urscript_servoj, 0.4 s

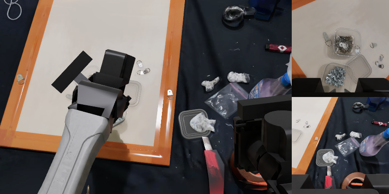R joints 5 90 72 -27 0 0, 414 -193 156, 71 6 -70, 9 -100 0, 28. L joints -18 140 135 -62 -20 -63, 530 78 90, 47 21 -86, 70 -69 21, 16. Camera 217 13 836, 42 -2 -91, -4 -100 0
servoj([0.0895, 1.5784, 1.2627, -0.4645, 0.0039, -0.0005]) # right
rq_move(159) # right
servoj([-0.3213, 2.4448, 2.3623, -1.0797, -0.3549, -1.0911]) # left
rq_move(198) # left

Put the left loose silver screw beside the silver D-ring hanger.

servoj([0.0893, 1.5577, 1.2648, -0.4789, 0.0079, -0.0029]) # right
rq_move(158) # right
servoj([-0.3192, 2.4688, 2.3635, -1.0921, -0.3517, -1.0908]) # left
